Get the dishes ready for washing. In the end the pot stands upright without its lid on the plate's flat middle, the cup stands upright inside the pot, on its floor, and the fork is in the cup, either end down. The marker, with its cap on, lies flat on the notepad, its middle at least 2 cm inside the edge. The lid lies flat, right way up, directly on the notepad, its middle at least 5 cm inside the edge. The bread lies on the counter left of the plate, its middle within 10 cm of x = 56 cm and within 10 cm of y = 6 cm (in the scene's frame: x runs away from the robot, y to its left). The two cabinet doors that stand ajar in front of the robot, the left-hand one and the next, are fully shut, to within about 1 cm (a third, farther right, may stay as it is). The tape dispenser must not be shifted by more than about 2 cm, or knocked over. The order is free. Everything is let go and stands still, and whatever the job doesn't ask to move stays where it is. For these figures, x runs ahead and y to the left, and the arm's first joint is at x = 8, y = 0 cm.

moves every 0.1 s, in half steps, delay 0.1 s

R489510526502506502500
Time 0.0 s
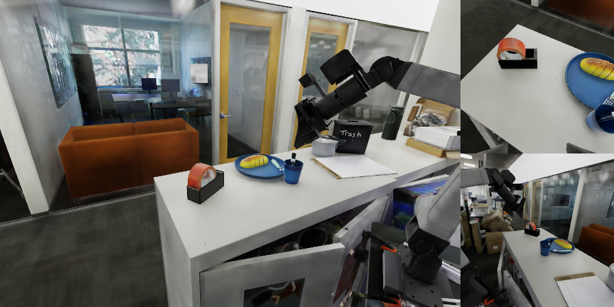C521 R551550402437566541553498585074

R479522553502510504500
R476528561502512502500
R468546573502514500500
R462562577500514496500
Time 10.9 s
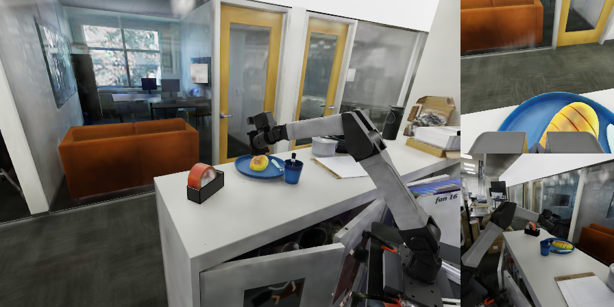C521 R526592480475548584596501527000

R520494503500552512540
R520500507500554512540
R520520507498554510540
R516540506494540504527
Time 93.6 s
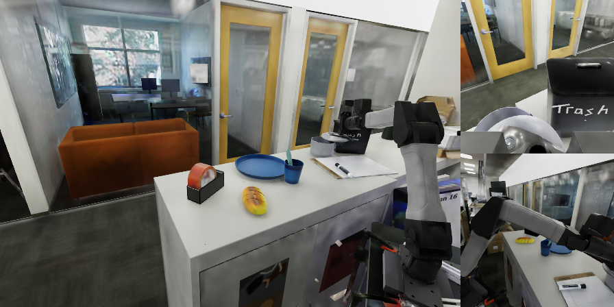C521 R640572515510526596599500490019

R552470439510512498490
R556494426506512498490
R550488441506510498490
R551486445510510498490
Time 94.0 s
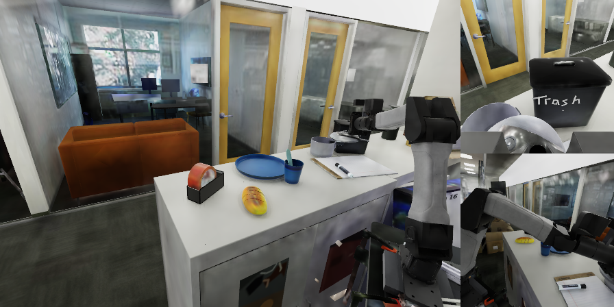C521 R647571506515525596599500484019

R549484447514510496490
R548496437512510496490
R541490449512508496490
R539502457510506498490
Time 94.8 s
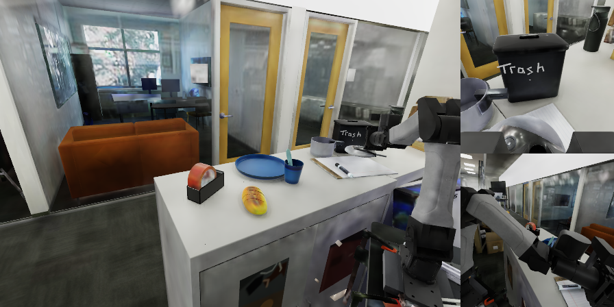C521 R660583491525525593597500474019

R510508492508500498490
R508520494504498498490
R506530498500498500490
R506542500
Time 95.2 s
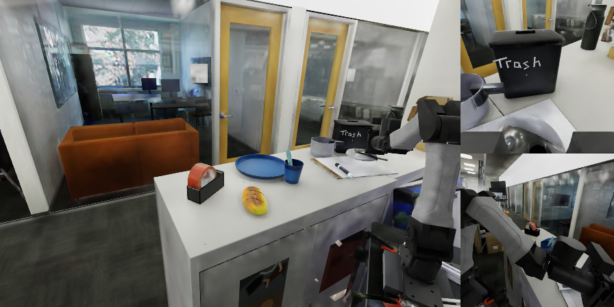C521 R661586489526523594596500473019

R504544498
R504554498492498500490
R504554496492498502490
R504550498492498502490
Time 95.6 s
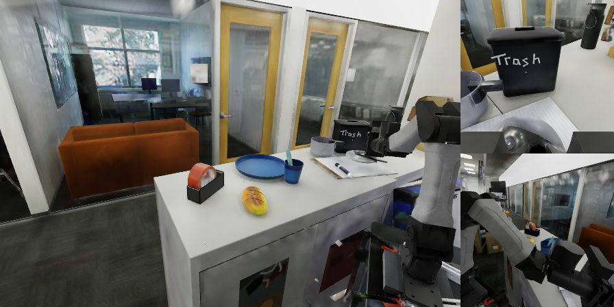C521 R661589489526523594596500473019

R504548498494498502490
R504546498494498500490
R504546496494498500490
R504546496492498500490
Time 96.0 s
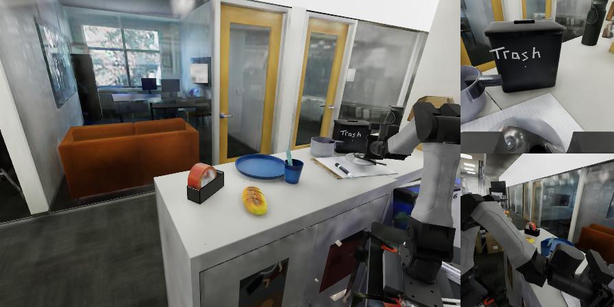C521 R661592489526524593596500473019

R504542496494498502490
R504536496494498500490
R504530496
R504528496
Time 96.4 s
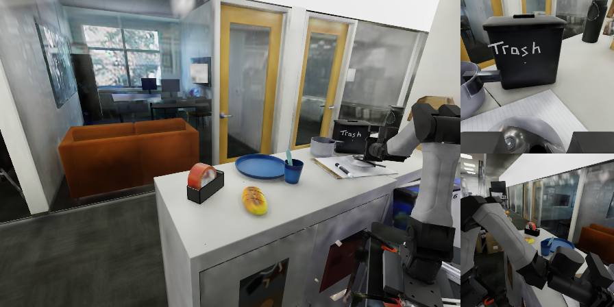C521 R661594489526525593596500473019

R504528496
R504528496
R502526494494498500490
R500518496
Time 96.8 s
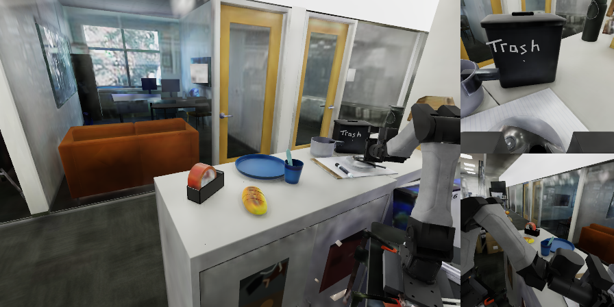C521 R661596489526526593596500473019

R496508498
R496500502
hold
hold
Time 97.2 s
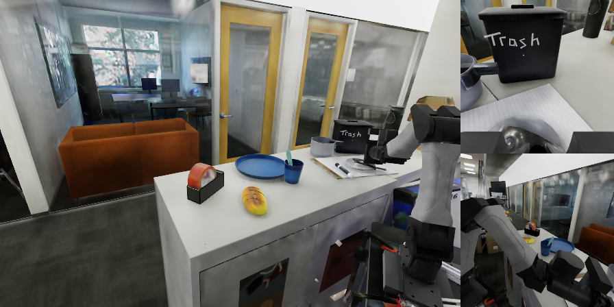C521 R661598489525527593597499474019

hold
hold
R500500500500500500518
R500500500500500500518
R500500500500500500517
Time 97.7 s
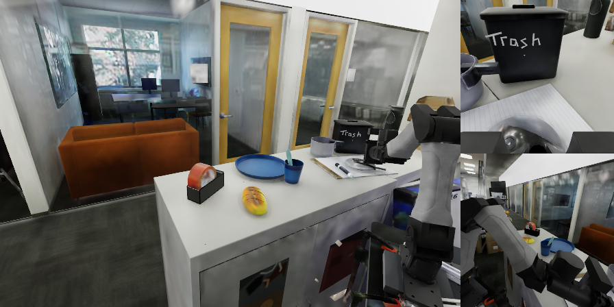C521 R661598489525527593597499474038

hold
hold
hold
hold
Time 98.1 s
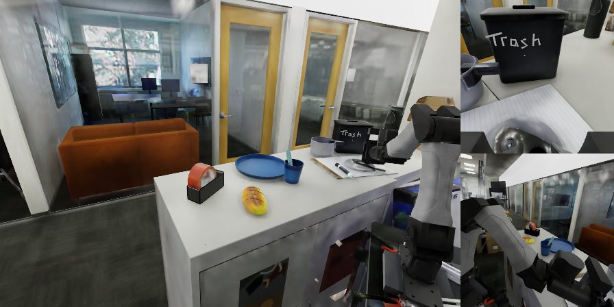C521 R661598489525527593597499474035

hold
R500462500
R500422502
R478390517500498500500
R459356533502496500500
R439368542502494498500
R421406542498494498500
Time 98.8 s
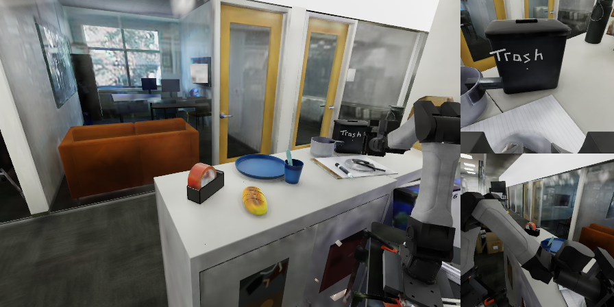C521 R660587494523527593597499476035

R419452534492496500500
R450488515486502500500
R459502521486504500500
R457512531484504500500
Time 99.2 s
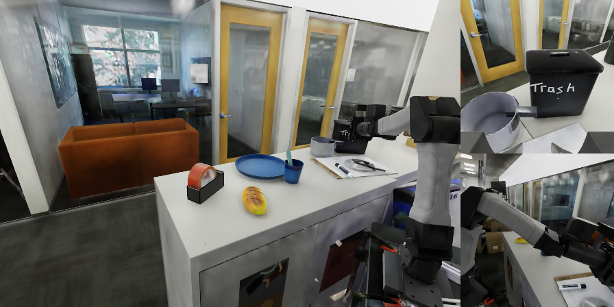C521 R646574502516524596599498484035

R445514542484504500500
R453510529486504500500
R447508529488502500488
R449508533488504500488
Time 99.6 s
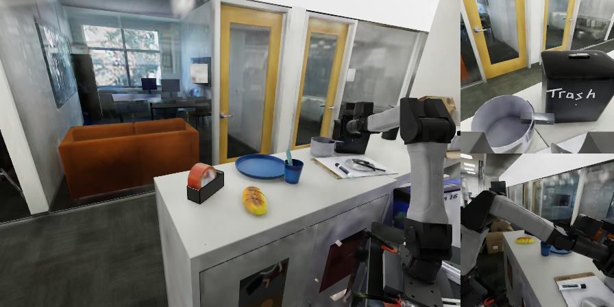C521 R637575508514527595599497487032

R443508544488504500500
R457510529488504500507
R449516527486502500500
R449520529486502500500
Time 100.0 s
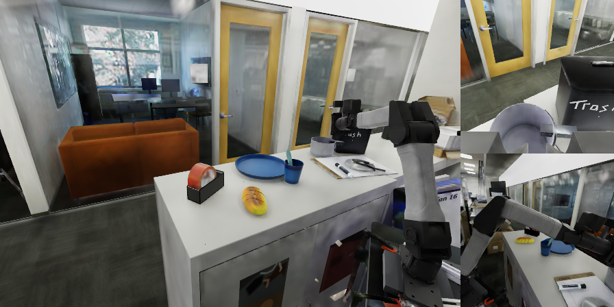C521 R629574516511528595599496490023

R443518540488504500500
R457522523488504500500
R458524517486504500500
R468522513488506500500
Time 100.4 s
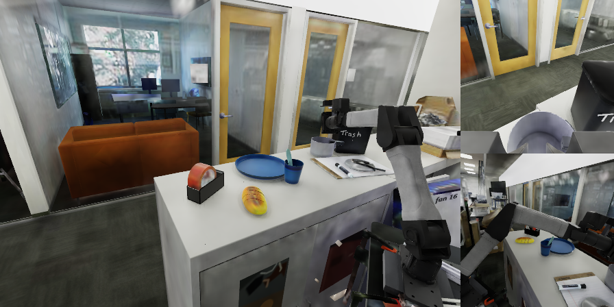C521 R619576523508531595600495493023

R471514519490506500500
R472516513490506500500
R474516509490504500500
R478518503490506500500
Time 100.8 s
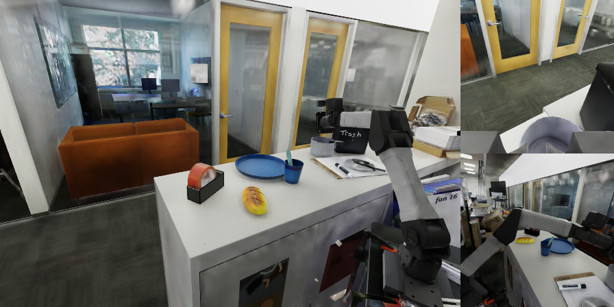C521 R616576527507531595600494494023

R482516502490506500500
R484516502490506500500
R484514502490506500500
R484514500490506500500
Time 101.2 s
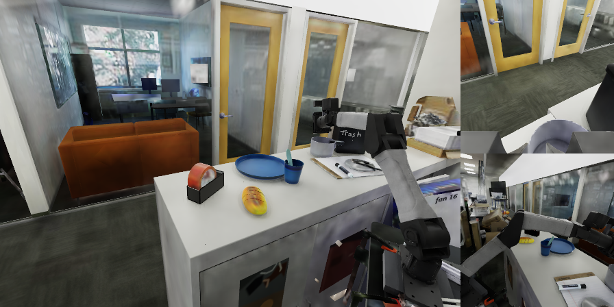C521 R613577529507532595600494495023

R486516498492506500500
R490516494492506500500
R494516492492506500500
R496514492492508500500
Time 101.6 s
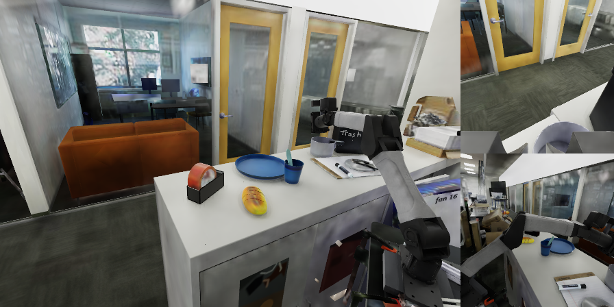C521 R611577530506532594600493496023

R498512494492508502500
R498510494494506502500
R496510492494506502500
R496510492494506500500
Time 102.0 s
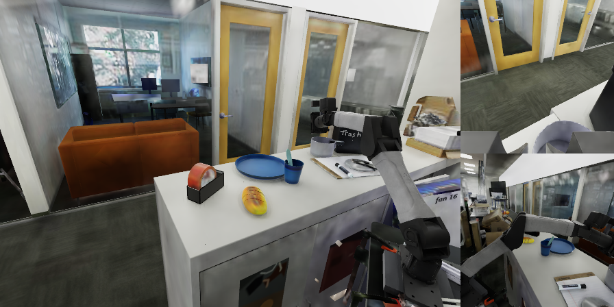C521 R611578530507533594600494495023

R498508494496504500500
hold
hold
R504498502
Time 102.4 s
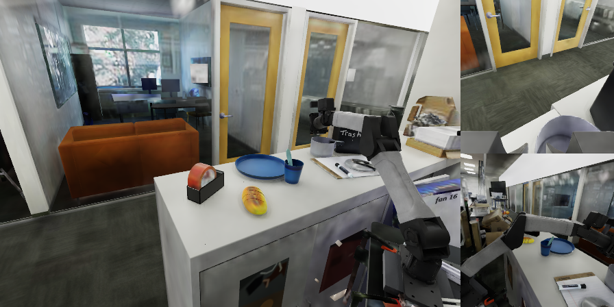C521 R610579529509536593600493493023

R504498502
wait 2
R502516518
R503534534
R503548532
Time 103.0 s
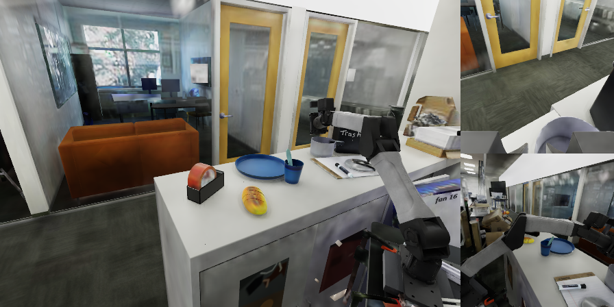C521 R610579532509533594600494493023

R503560520
R504556508
R504542506
R504526506
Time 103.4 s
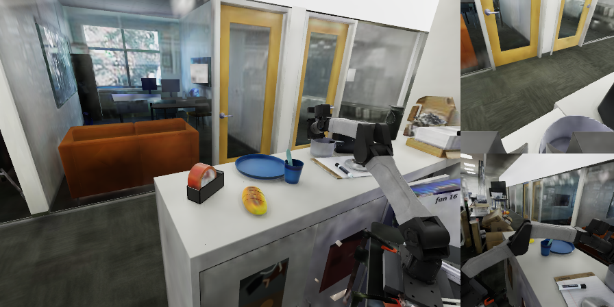C521 R610587534509536593600493493023

R504514506
R504500508506500500500
R504498508
R504500506
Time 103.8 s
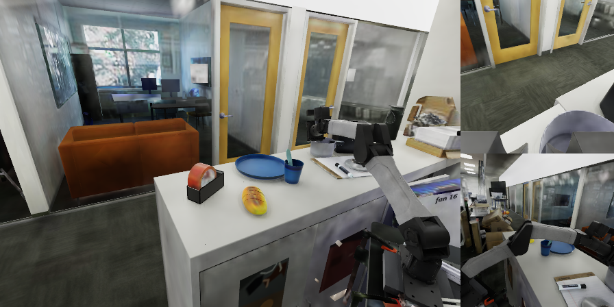C521 R610590534509537592600493493023

R504500506
R504502504
R504502502
R504498502502500500478
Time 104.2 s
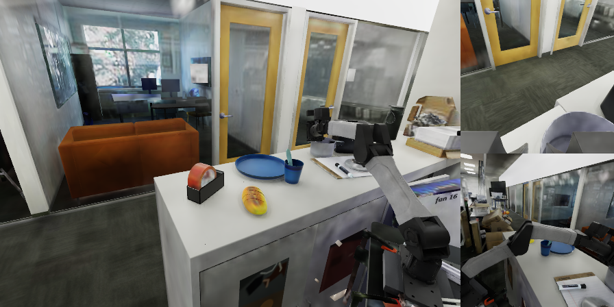C521 R610590534509536593600493493023

R504496500500498500478
R500498498500498500490
R496500498498498500495
R498500496498498500495
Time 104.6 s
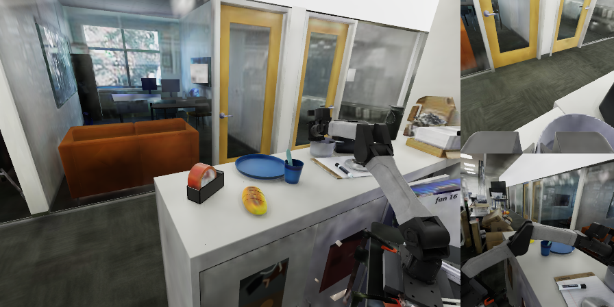C521 R610590535510534593599494492006

R498500496498498500495
R498468494502498500495
R500432492508498502495
R494400486514498502495
R489368478518498504495
R465362463518494504495
R465366469520494503495
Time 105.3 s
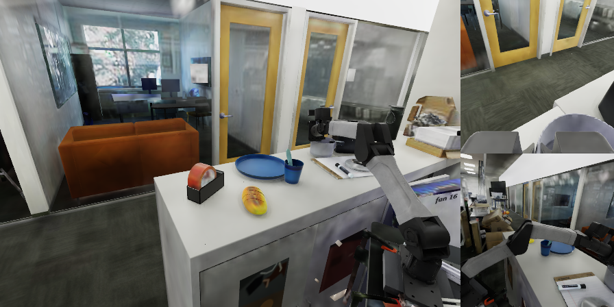C521 R610589534509535593600494492006

R449370461520490503495
R427378460520488503495
R437394468518490504495
R427390468520488505495
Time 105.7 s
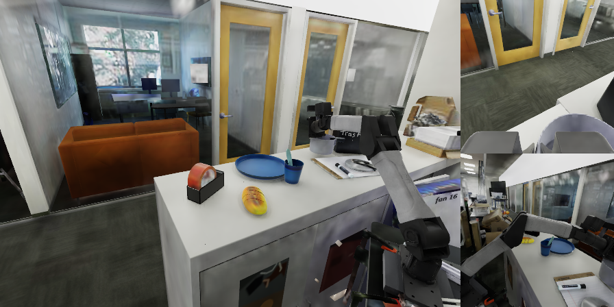C521 R604583527505537593600493497006

R427388462522488505495
R423384454520486505495
R437380468524490507495
R431374468526490507495
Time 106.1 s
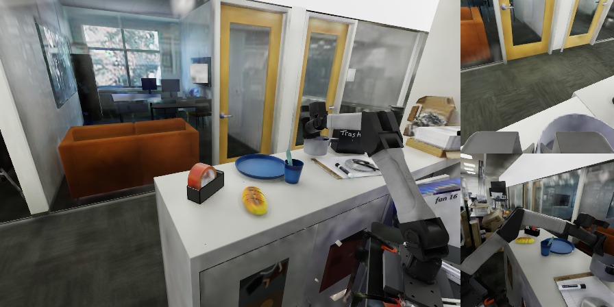C521 R595583521501539592600493503006

R429380462524490507495
R423386454522488507495
R439390466522492509495
R437394464522492509495
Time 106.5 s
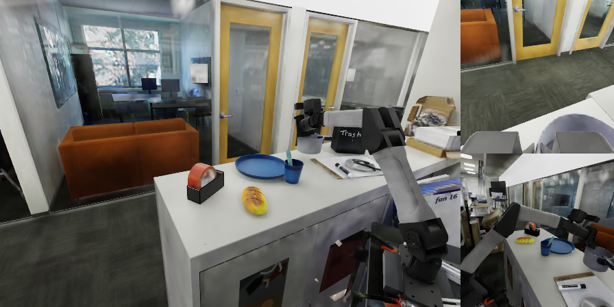C521 R585579515494539592599493509006

R437396462522492509495
R429400454520492507495
R443398466522494509495
R439400462522494509495
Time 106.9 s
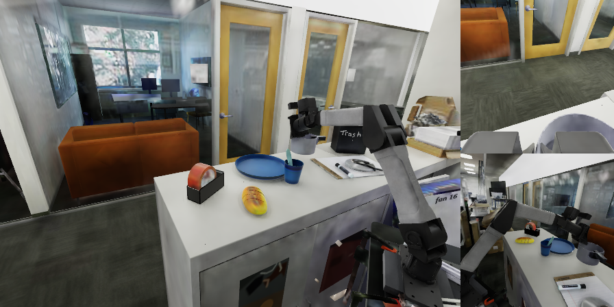C521 R575579509488540591599493516006

R439404458522494509495
R433408454520494509495
R447404467522496511495
R441406466522496511495
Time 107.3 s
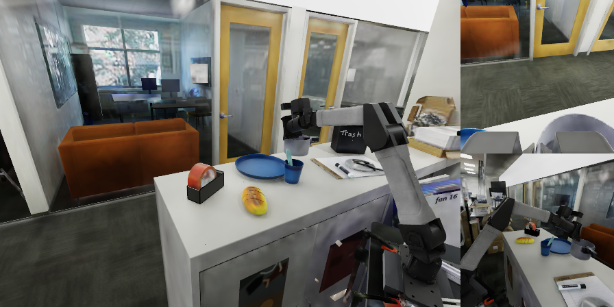C521 R565579502482541590597493522006

R441412464522496511495
R435414456520494511495
R447412467520496511495
R443414466520496513495
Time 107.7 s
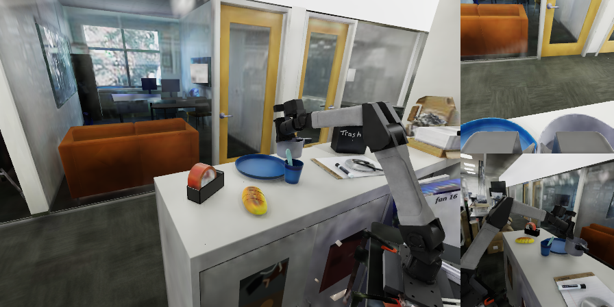C521 R553580495476542588596493529006

R441416464520496513495
R435422458520496513495
R447420467520496513495
R443420466520496515495
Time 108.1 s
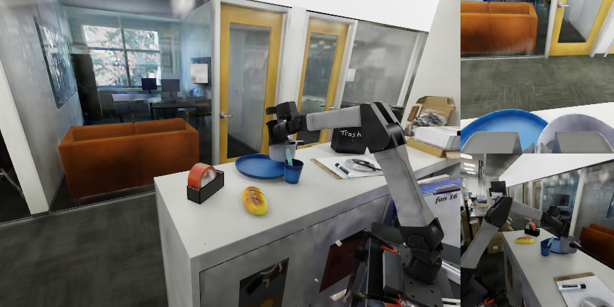C521 R544583488472543586594493534006

R441420466520496515495
R433422462520496515495
R447416471520498515495
R441426470518496516495
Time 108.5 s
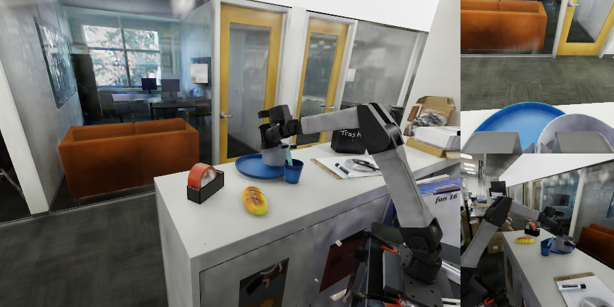C521 R536584483468543584592493538006

R441436470516496516495
R443444472514498514495
R453462479512498510495
R464476489510500508495
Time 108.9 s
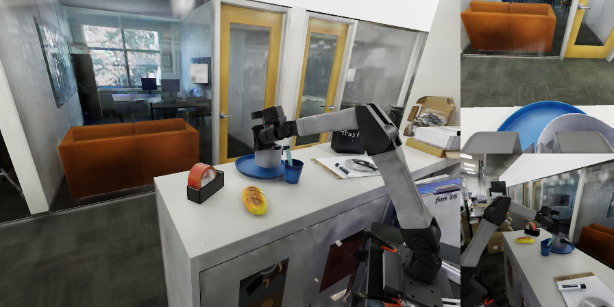C521 R528584477463542583590494543006

R474488501508504508495
R484490506508506506495
R488500510506506504495
R486506510506504504495
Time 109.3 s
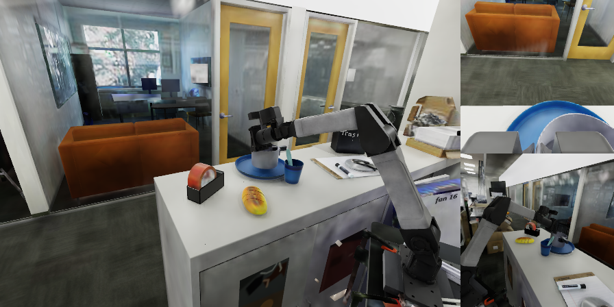C521 R525584475462542583590495544006

R486506510506504504495
R486506508506504504495
R486502508506504504495
R486500510506504504495
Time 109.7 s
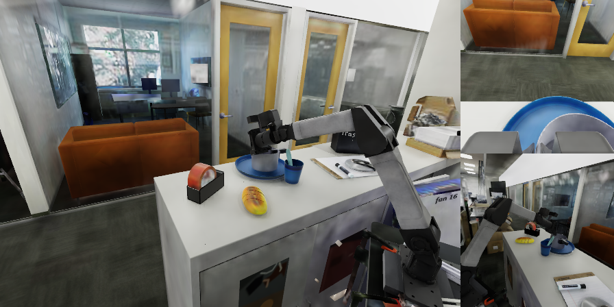C521 R525588475463544582590494544006

R486500510506504504495
R486496508506504504495
R486496508506504504495
R488496508506504504495
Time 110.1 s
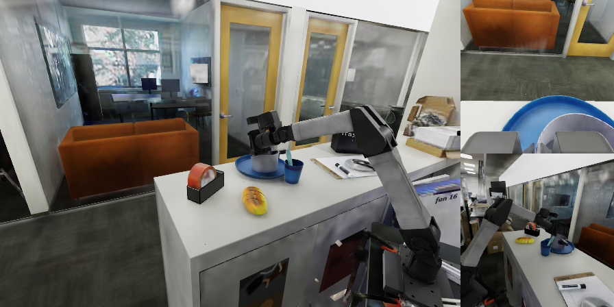C521 R525589475463543582590494544006

R488496506506504504495
R488496506506504504495
R488496506504504504495
R488496504
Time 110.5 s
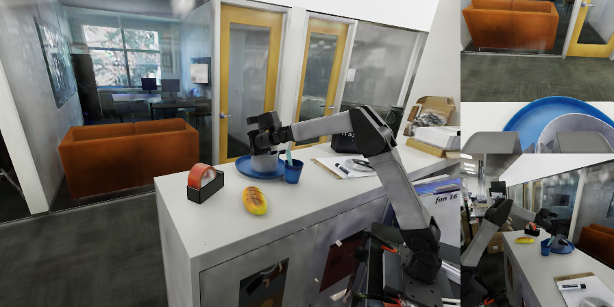C521 R525589476463543583590494543006

R490496502
R494494502
R496494502
R496494500
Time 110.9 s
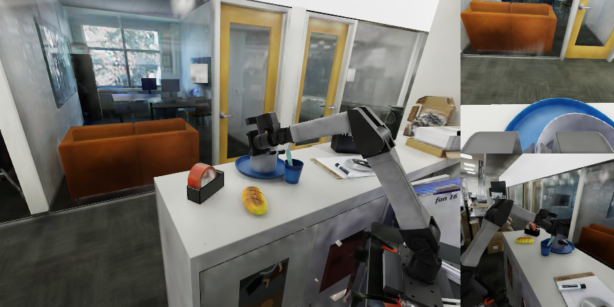C521 R524589476464541584591494542006

R498496500
R498494500
R498496498
R500496498
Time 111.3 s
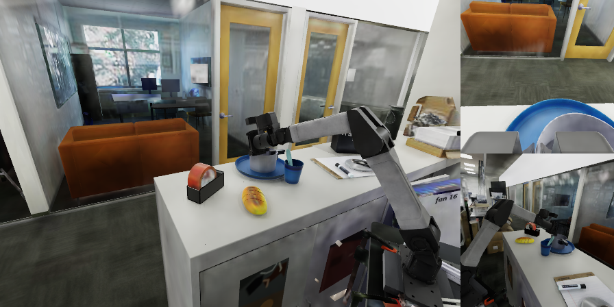C521 R524589477464541584591494541006

R500496498
R500496498
R500496498
R500496498
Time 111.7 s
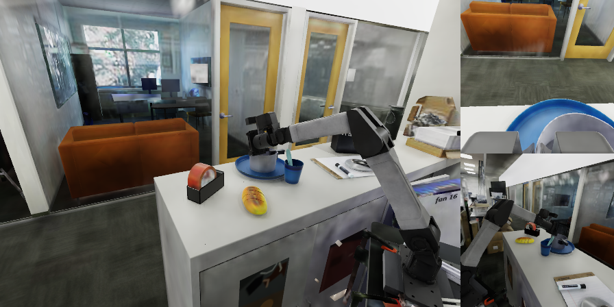C521 R524589477464541584591494541006

R500496498
R500496498
R500496498
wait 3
R502496500
R502496500502500500515
R500496500502500500515
R500496500500500500514
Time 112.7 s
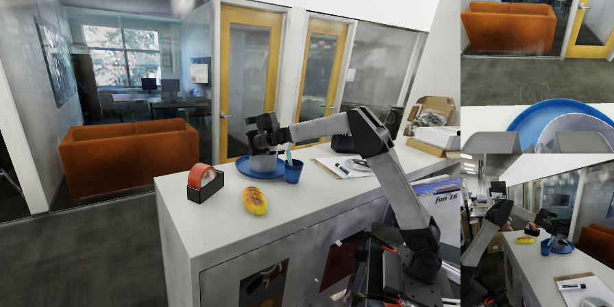C521 R524589477464541584591494541015

R500496500
R500498500
R502498498
hold
R504462494
R506426490
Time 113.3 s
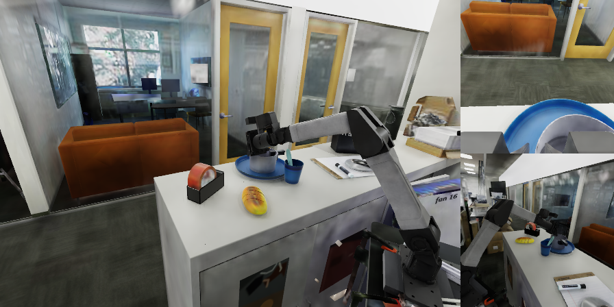C521 R524589477464541584591494541020

R525414473502496498500
R543412455504492500500
R549436453502492498500
R557472446500490496500
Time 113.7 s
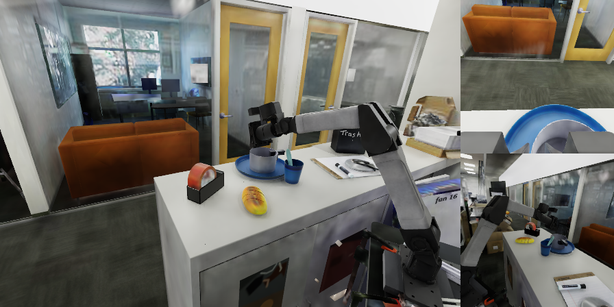C521 R527577473463540584590494542020

R563508446496488494500
R559532448494488492500
R559522454498488496500
R561502458504488500500
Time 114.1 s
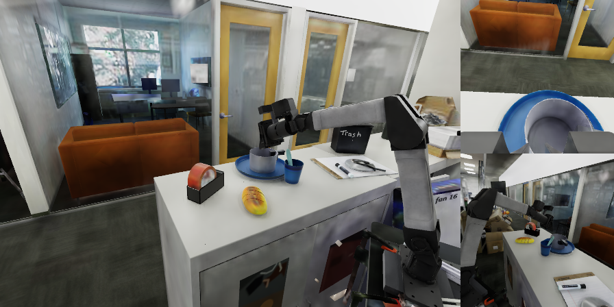C521 R535577463460544581588492548020

R565490454506488504500
R565482452508488506507
R559480456508486506507
R553490461506488504500
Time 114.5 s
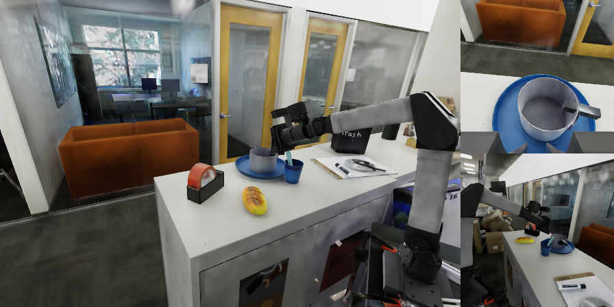C521 R546577454457545578585492552025

R545496469506488504500
R537502473504490502500
R529506477504492502500
R524504481504492502500
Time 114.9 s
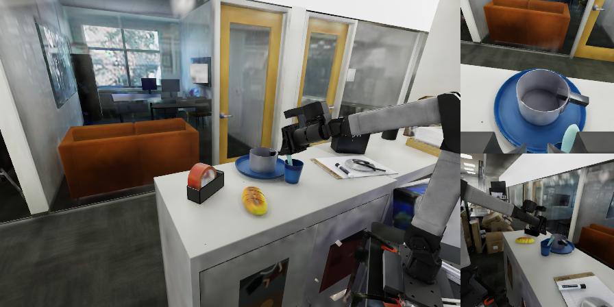C521 R554576448453544576583492556026

R522504485502494502500
R522504489
R520504491502496502500
R522508487
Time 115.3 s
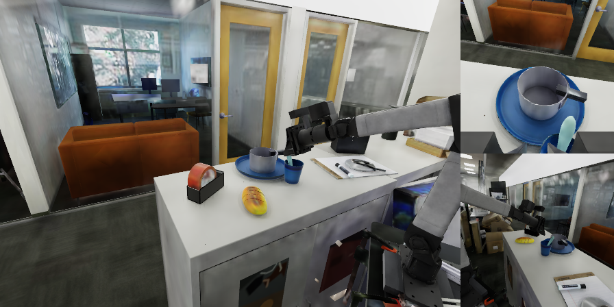C521 R556575446451543576581492558026

R522510487502496500500
R518510490
R514508494
R510508498
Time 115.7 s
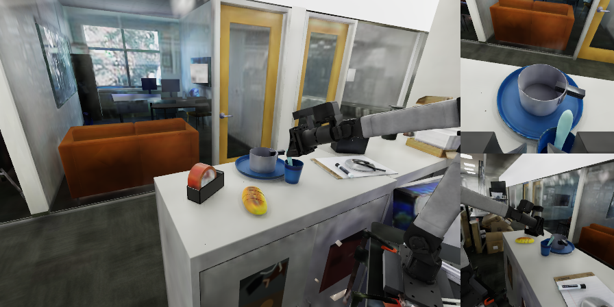C521 R558575444450543575581492559026

R510510500
R510510500
R510510500
R506506500
